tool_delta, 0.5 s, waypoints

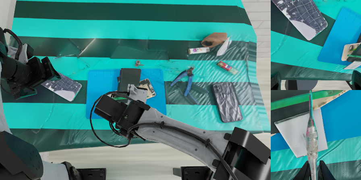R -4 748 145, 3 97 26, 99 1 -13, 12. L -272 644 230, 27 96 8, 87 -28 41, 86. Camera 814, 0 95 31, 100 0 0

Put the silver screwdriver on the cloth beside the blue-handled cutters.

R604683521498476508488 L500500500500500500499
